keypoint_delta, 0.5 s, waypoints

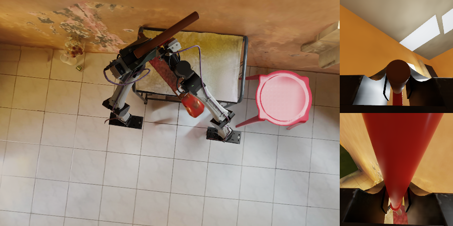R -78 1022 383, -57 -17 80, 80 11 59, 25. L -75 761 266, 31 -94 -15, 52 30 -80, 26. Camera 1546, -2 100 6, 100 2 0

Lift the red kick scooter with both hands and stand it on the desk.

R548525562471531463423524442 L544519548471481565489502518
